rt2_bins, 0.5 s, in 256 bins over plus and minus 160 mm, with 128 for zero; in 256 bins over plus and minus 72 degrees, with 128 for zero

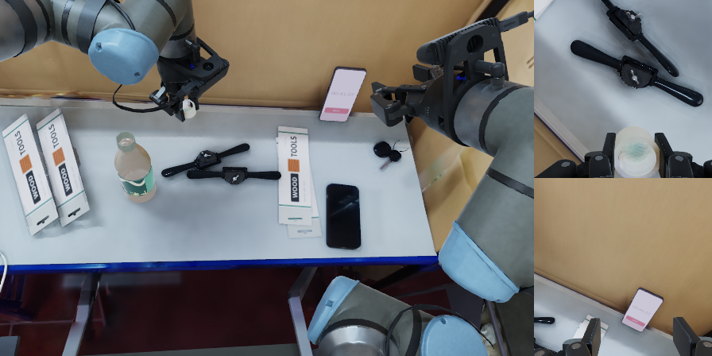R 370 -291 392, 77 10 -63, 33 -91 26, 63. L 489 21 130, -8 -10 -99, -72 69 -1, 35. Camera 0 -5 825, 43 -17 -89, -6 -99 16

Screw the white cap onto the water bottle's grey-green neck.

0 123 222 107 106 99 164 71 94 136 207 105 145 131 255
